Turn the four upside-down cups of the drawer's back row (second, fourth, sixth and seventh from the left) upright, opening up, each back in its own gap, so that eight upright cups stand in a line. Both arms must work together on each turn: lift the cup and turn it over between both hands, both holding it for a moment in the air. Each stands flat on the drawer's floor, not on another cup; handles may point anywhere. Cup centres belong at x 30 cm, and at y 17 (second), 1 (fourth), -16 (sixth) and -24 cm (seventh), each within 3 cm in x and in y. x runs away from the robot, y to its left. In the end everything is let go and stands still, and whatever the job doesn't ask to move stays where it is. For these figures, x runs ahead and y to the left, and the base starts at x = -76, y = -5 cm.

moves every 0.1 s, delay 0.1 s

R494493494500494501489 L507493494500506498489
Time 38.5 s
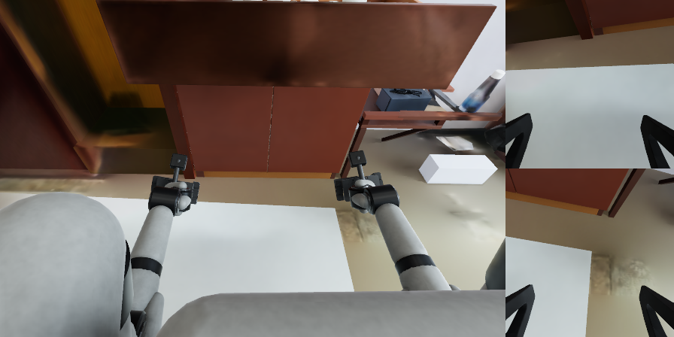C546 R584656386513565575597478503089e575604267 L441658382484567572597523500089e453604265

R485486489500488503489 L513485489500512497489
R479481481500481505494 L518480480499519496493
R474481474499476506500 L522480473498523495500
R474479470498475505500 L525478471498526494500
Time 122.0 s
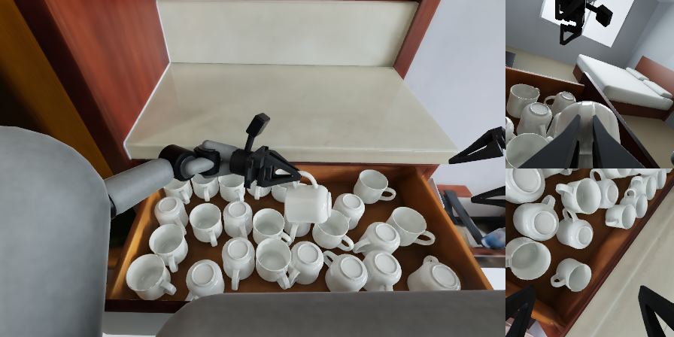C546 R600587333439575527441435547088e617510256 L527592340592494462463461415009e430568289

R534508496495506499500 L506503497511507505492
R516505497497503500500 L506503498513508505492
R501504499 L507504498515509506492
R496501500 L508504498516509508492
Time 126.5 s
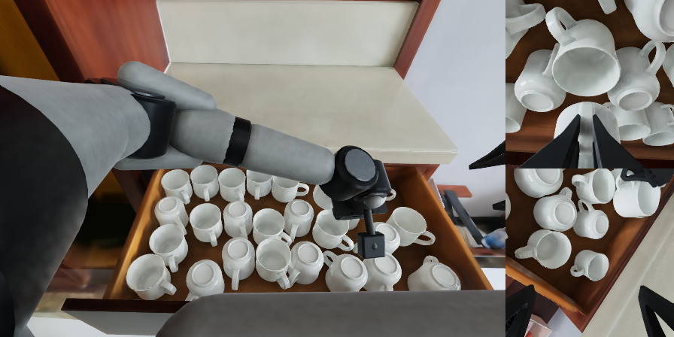C546 R610589332441576527443438554088e618511257 L552619339497594535401500490009e469539313

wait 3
L498502508499500499492
L497505516498500499492
L498513517492501498492
L499519514486501497492
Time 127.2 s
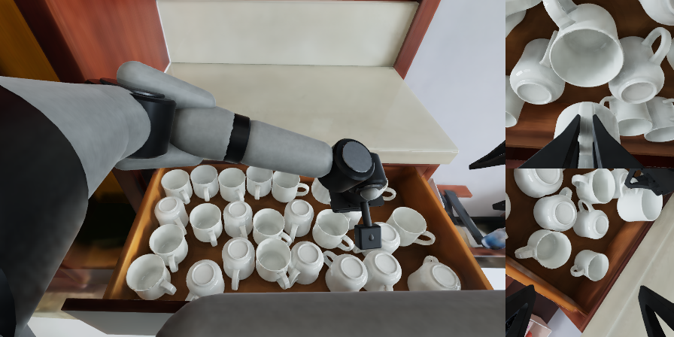C546 R610589332441576527443438554088e618511257 L552619344497594534401501489009e469540313

L503519515483502497492
L508515517484503497492
L516512522492504496492
L518512524498504497492
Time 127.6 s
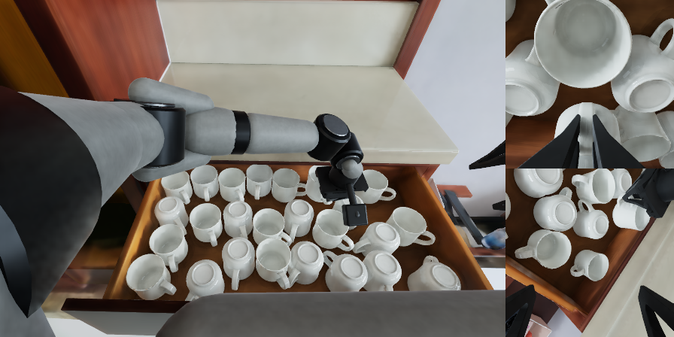C546 R610589332441576527443438554088e618511257 L551626354499599516400500490009e472545314

L516510511499505498492
L513513507501503498492
L510517510504502498492
L507519511504502499492
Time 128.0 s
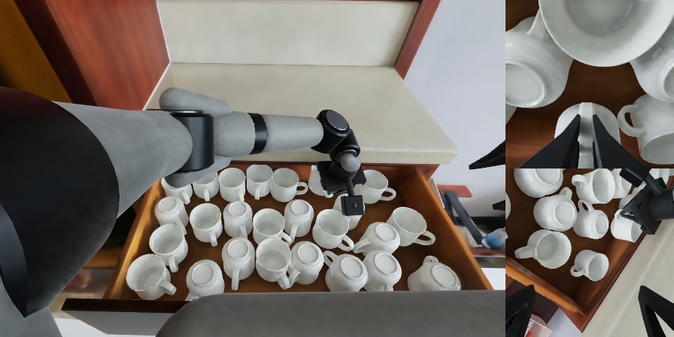C546 R610589332441576527443438554088e618511257 L554631362500598518400501493009e480548314

L506512503
L504510498501501499492
L502510499502500499492
L499511499
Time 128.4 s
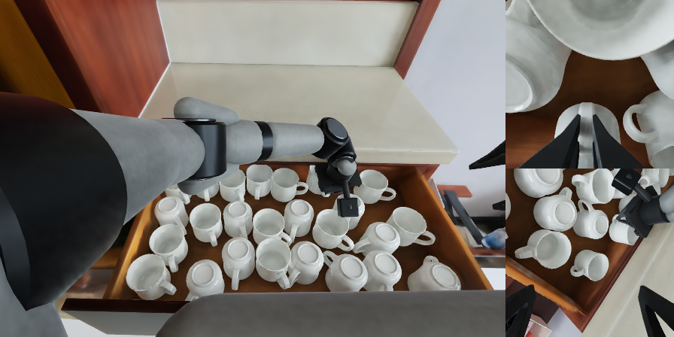C546 R610589332441576527443438554088e618511257 L554636366499597522400500493009e483550314

L500510499501500500492
L500509499501499500492
L502507499
L501506498501500499492
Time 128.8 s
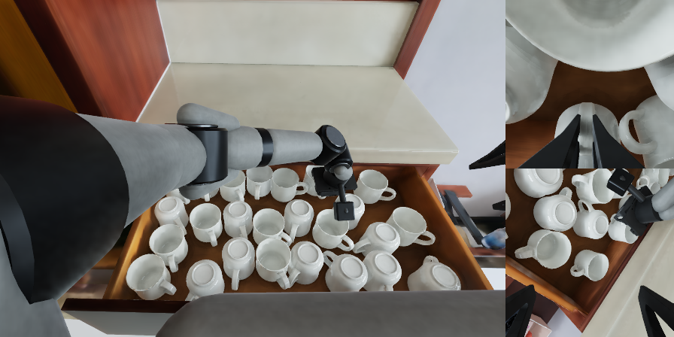C546 R610589332441576527443438554088e618511257 L553639366497597524400499490009e484552313

L500506498
L499506498501500499492
L500504498
L501503497
